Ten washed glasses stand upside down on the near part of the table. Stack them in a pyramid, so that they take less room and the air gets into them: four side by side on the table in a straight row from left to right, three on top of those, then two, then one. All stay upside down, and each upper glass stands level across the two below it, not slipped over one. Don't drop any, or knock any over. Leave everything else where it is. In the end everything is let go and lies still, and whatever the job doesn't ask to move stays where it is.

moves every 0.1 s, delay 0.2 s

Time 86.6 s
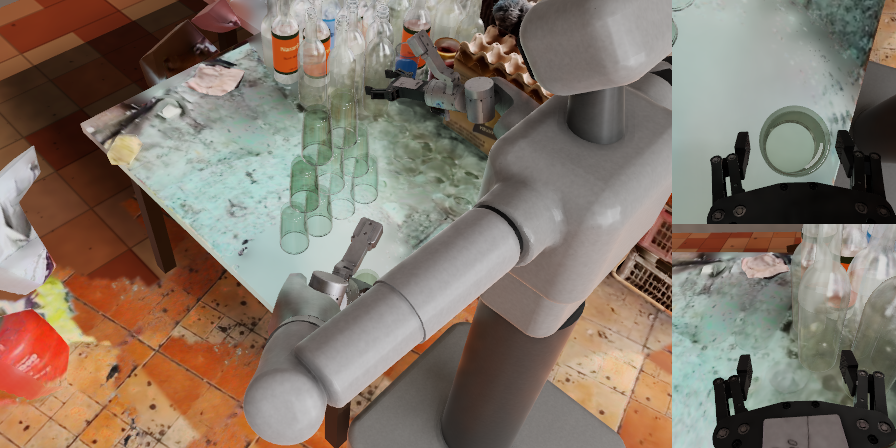C549 R527744566424528559562502579072e633737472 L518769444531571563590500456068e491672340

L501503502500500500484
L501501501500500500484
L502500500500500500484
L502500501500500500484
L502500500500501500492
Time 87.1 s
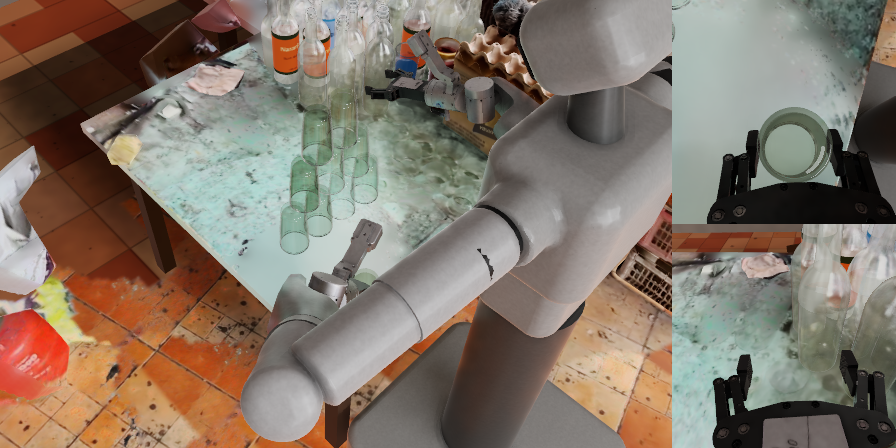C549 R527744566424528559562502579072e633737472 L518770445531571563590500455053e490673341

L501500500500501500492
L501500500500500500492
hold
L500492502
L500484503
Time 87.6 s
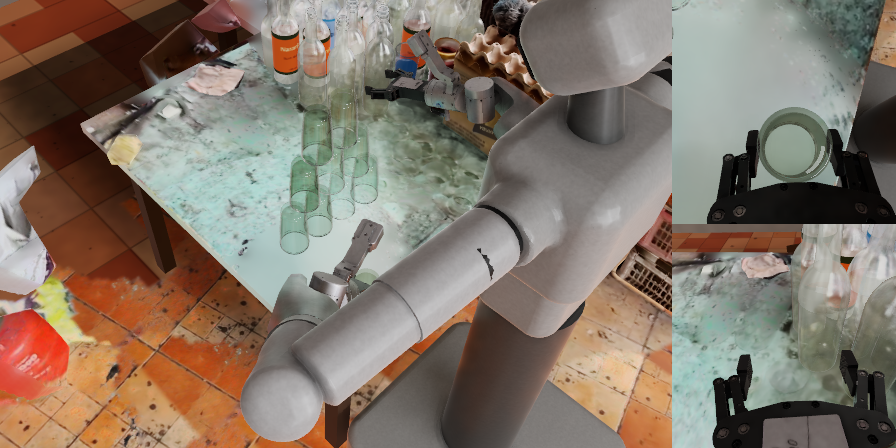C549 R527744566424528559562502579072e633737472 L519770444531571563589500455053e490672341

L498468513
L496456521
L495448529
L495446533
L495445535502499501490
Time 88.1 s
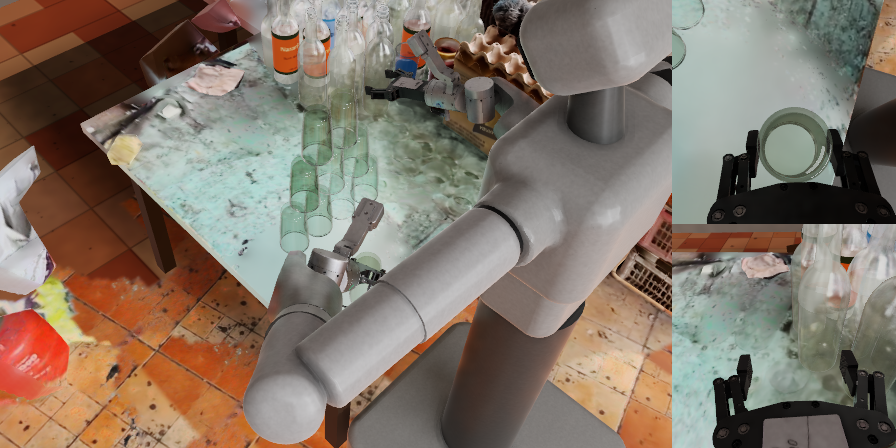C549 R527744566424528559562502579072e633737472 L518756450532572562590498456053e490670341

L496445536503499501490
L495445535503500501490
L495444535503500502490
L494444535503499502490
L494444534503499502490
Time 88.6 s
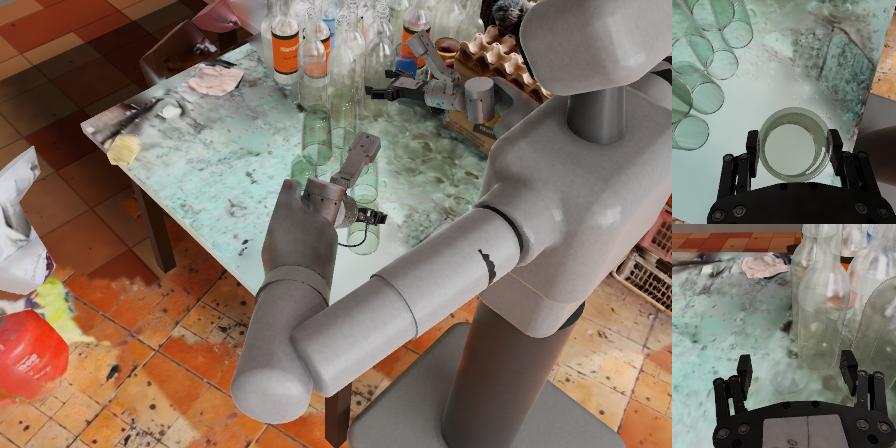C549 R527744566424528559562502579072e633737472 L517731465531572562591498458053e486670347

L494444533502499502490
L494443533502499501490e484502535
L495443533503499501490e486499537
L496443533503498501490
L496445532
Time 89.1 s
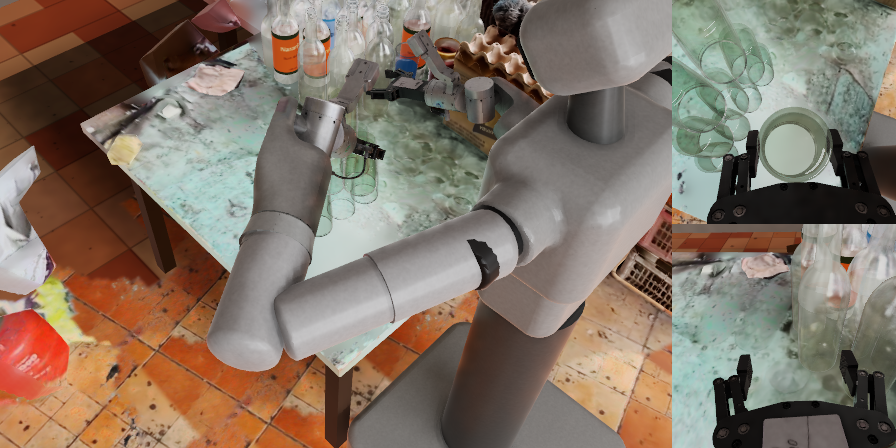C549 R527744566424528559562502579072e633737472 L515706480529572563592498460053e479669363

L495445533503499501490
L491457532e495475531
L487468531e498473525
L482482526
L482490522
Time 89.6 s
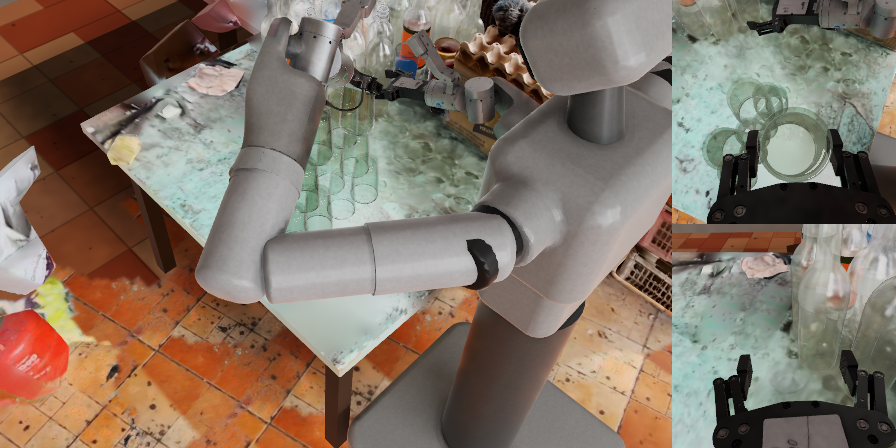C549 R527744566424528559562502579072e633737472 L510685496527571565592500461053e475662380

L486495517
L492496510e502484503
L493498508e502482500
L490498507
L490499508
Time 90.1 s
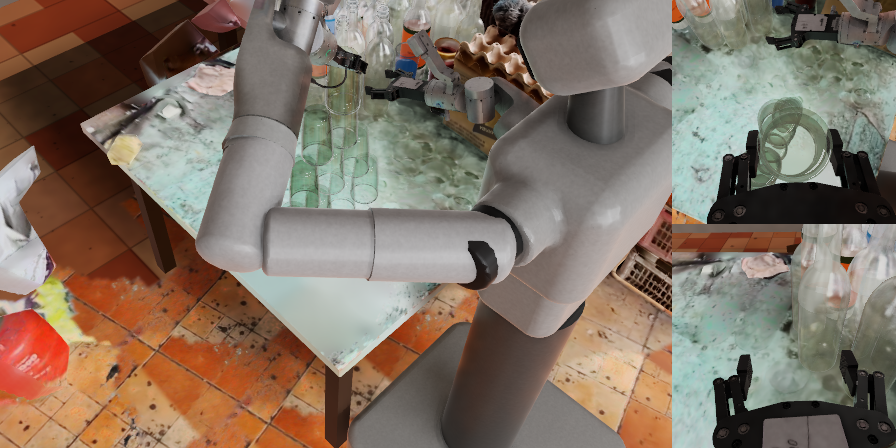C549 R527744566424528559562502579072e633737472 L506684502528571565592500461053e475656385

L494498508
L495498506501499500490e502488501
L495498506e503486500
L493498505
L493498506
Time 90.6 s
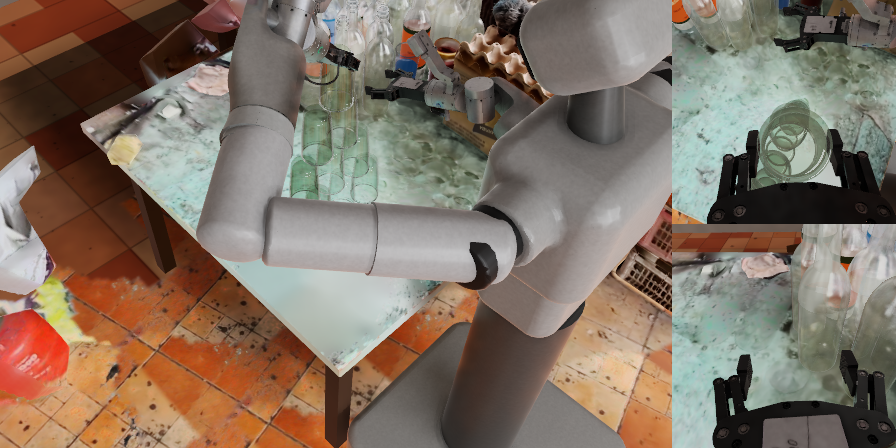C549 R527744566424528559562502579072e633737472 L503685505527571565593500462053e475653386

L496498504
L498497502
L499497501e502493499
L499497501e502493499
L499496501
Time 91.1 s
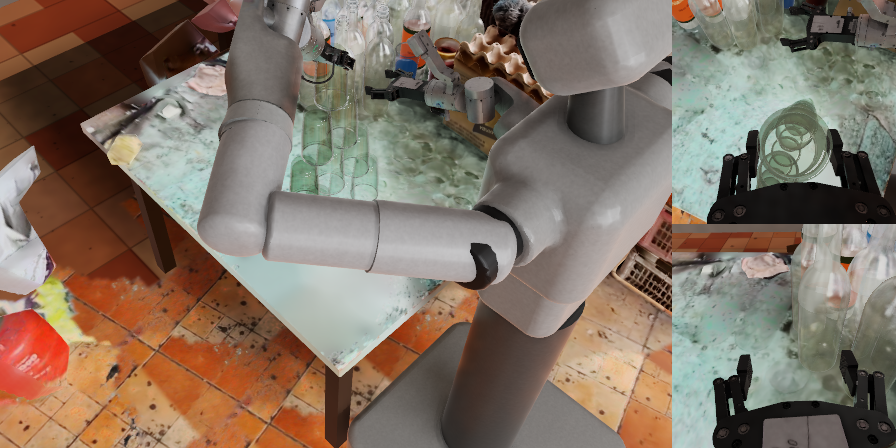C549 R527744566424528559562502579072e633737472 L501686506527571565593500462053e476651386

L499496501
L499498501
hold
hold
hold
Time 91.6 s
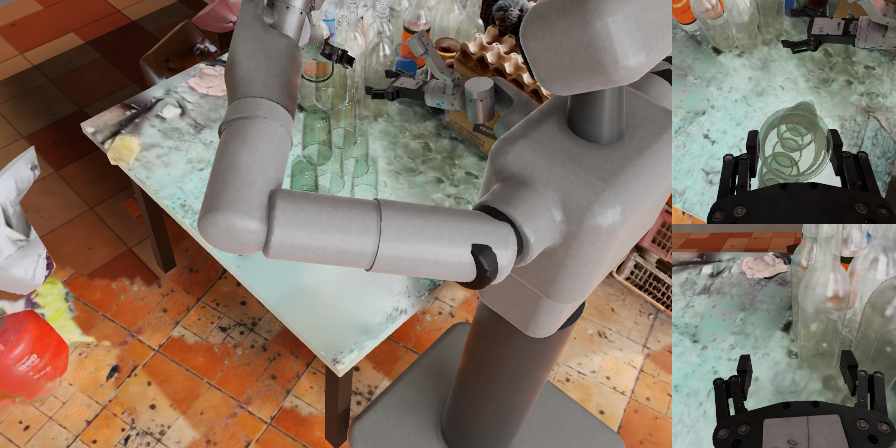C549 R527744566424528559562502579072e633737472 L501685507526571566593500463053e476650386

L501502499
L501505499
L500506499
L500507499
L500508499e501496498
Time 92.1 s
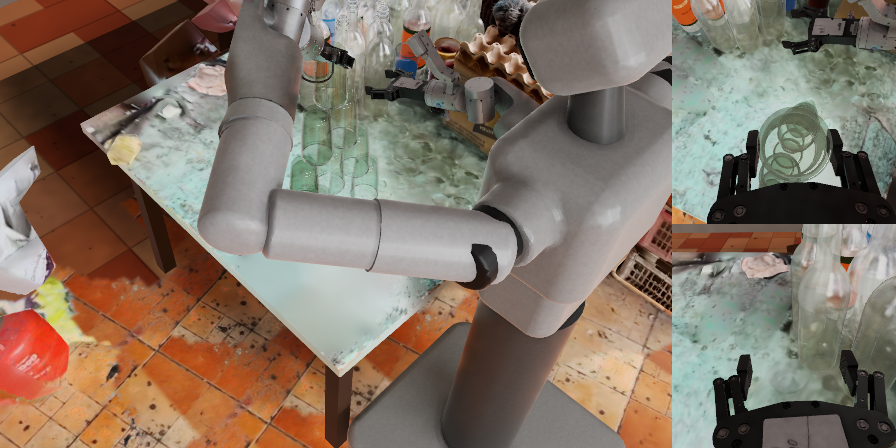C549 R527744566424528559562502579072e633737472 L501686507526570566593500463053e476649386

L500508499e501494498
L499506498
L499502499500500501517
L500501499500500500517
L500501499499500500514
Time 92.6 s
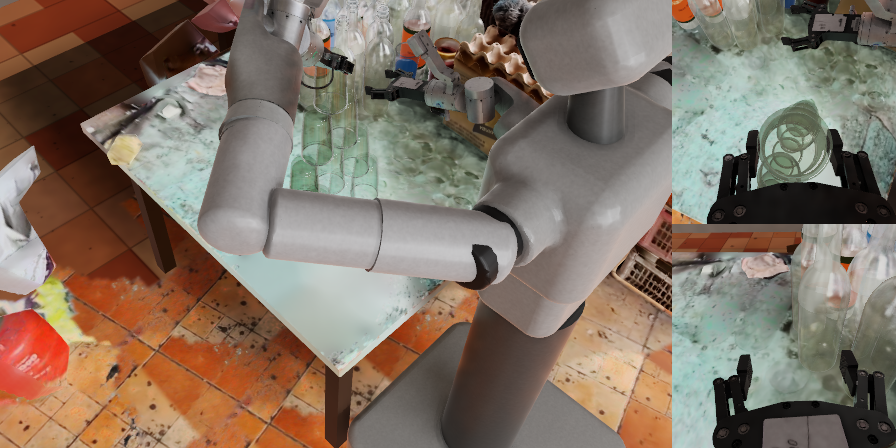C549 R527744566424528559562502579072e633737472 L501688507526570566593500463056e476649385

L500502499
L500502499
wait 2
L498495496
L497489492
L492476484
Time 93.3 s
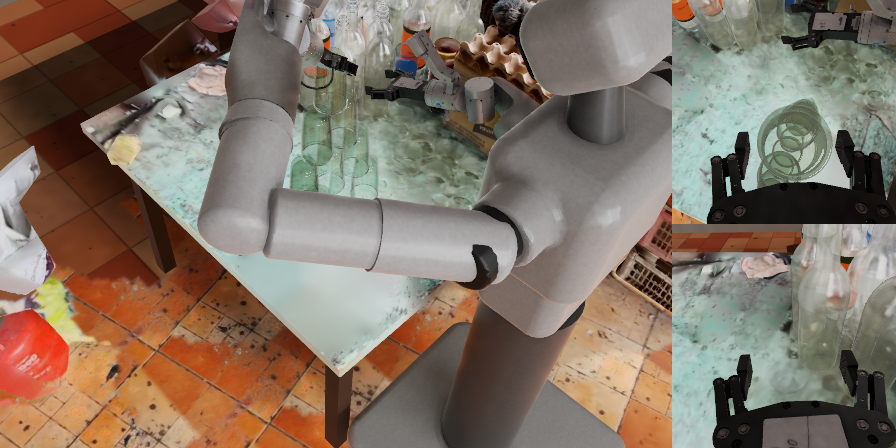C549 R527744566424528559562502579072e633737472 L501688506527571565593500462069e477648384

L490468477
L489465476
L489468477
L492477483
L493483488e506490486
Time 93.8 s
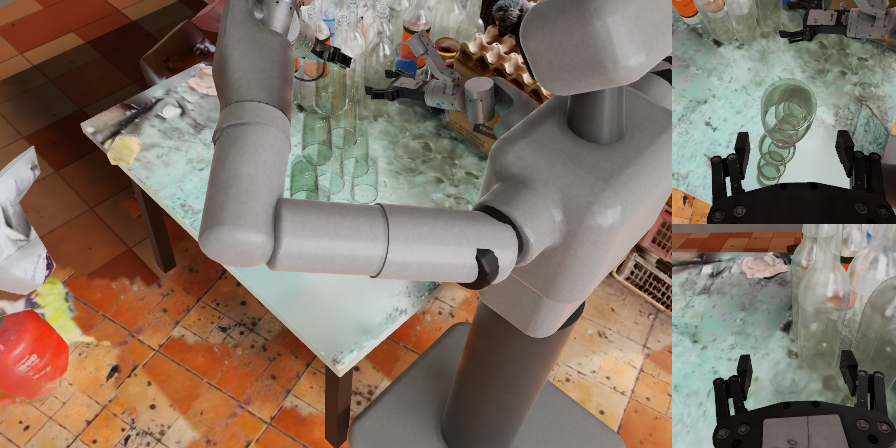C549 R527744566424528559562502579072e633737472 L497675495527571565592499462069e478645377

L496492494e504491491
L497496498
hold
hold
hold
